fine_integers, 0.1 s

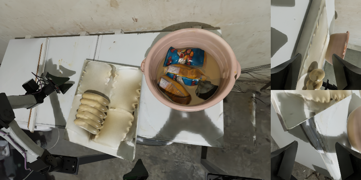R 33 -4 122, 79 44 -43, 61 -45 66, 76. L 452 464 67, 74 -57 -36, 26 -26 93, 62. Camera 147 -196 928, 28 26 -93, 8 -97 -24
3271,-397,12194,19949,15475,15760,7566,45222,46424,6688,18103,8338,6276,6184

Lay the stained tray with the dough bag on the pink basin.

1587,2750,10973,18374,15577,16879,7144,46141,46695,5984,17056,7924,6194,6162
